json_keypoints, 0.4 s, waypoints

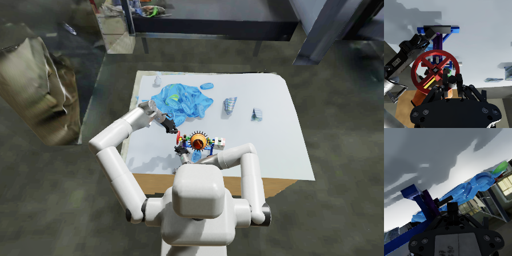R 446 107 50, 78 27 -57, 3 88 47, 0. L 493 134 178, -5 -50 -86, 99 -11 0, 13. Camera -122 19 1243, 51 1 -86, 3 -100 1
{"right": {"points": [352.7, 74.7, 118.5, 445.7, 98.0, 45.7, 446.4, 115.7, 55.1]}, "left": {"points": [499.6, 194.6, 281.2, 510.0, 132.6, 177.7, 476.8, 136.2, 177.6]}}

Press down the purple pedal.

{"right": {"points": [351.7, 74.3, 116.1, 444.4, 97.4, 42.8, 445.1, 115.1, 52.0]}, "left": {"points": [499.3, 194.9, 281.4, 504.1, 133.6, 177.7, 482.2, 135.8, 177.7]}}
